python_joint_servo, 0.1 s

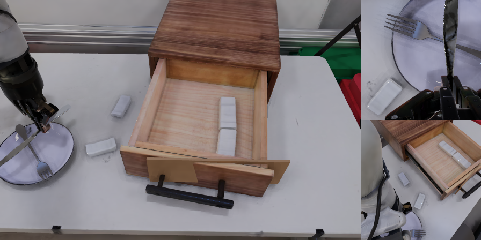R joints 55 34 159 -106 120 102 45, 352 252 87, -4 0 -100, 5 100 0, 10. Camera 111 -216 607, 58 27 -77, 43 -90 0
arm.servo_j([0.956, 0.601, 2.769, -1.858, 2.093, 1.773, 0.781])
arm.gripper.move(0.010)

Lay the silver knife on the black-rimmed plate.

arm.servo_j([0.944, 0.564, 2.784, -1.905, 2.079, 1.774, 0.756])
arm.gripper.move(0.000)
